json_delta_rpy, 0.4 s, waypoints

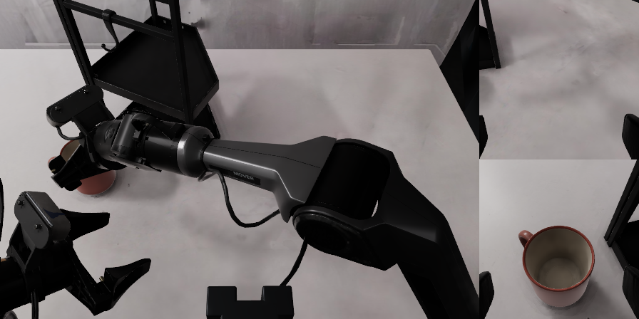R 310 238 141, 51 60 -61, 76 -65 -1, 99. L 132 149 153, 59 -66 -47, -70 -70 11, 99. Camera -102 -19 638, 62 0 -79, 1 -100 0

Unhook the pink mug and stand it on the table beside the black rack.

{"right": {"position": {"x": -0.3, "y": -2.0, "z": -6.7}, "rotation": {"roll": -1.0, "pitch": 0.4, "yaw": -0.1}}, "left": {"rotation": {"roll": 0.1, "pitch": 0.0, "yaw": 0.1}}}
